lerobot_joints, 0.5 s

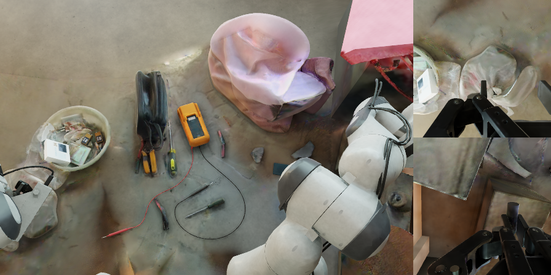R joints -7 9 -51 -125 9 130 -49, 297 -713 185, 1 2 -100, 28 96 2, 13. L joints 26 -52 -4 -153 -1 107 -32, 284 382 342, 6 8 -99, -81 59 0, 63. Camera -10 -74 1315, 39 -8 -92, -20 -98 0
{"right_j1.pos": -7.0, "right_j2.pos": 8.6, "right_j3.pos": -51.0, "right_j4.pos": -125.1, "right_j5.pos": 9.3, "right_j6.pos": 130.1, "right_j7.pos": -48.8, "right_grip.pos": 15, "left_j1.pos": 25.7, "left_j2.pos": -51.6, "left_j3.pos": -4.1, "left_j4.pos": -152.8, "left_j5.pos": -0.7, "left_j6.pos": 107.3, "left_j7.pos": -31.6, "left_grip.pos": 72}

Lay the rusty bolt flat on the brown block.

{"right_j1.pos": -8.6, "right_j2.pos": 13.0, "right_j3.pos": -49.5, "right_j4.pos": -125.3, "right_j5.pos": 12.9, "right_j6.pos": 133.7, "right_j7.pos": -51.6, "right_grip.pos": 0, "left_j1.pos": 25.7, "left_j2.pos": -51.6, "left_j3.pos": -4.1, "left_j4.pos": -152.8, "left_j5.pos": -0.7, "left_j6.pos": 107.3, "left_j7.pos": -31.6, "left_grip.pos": 71}
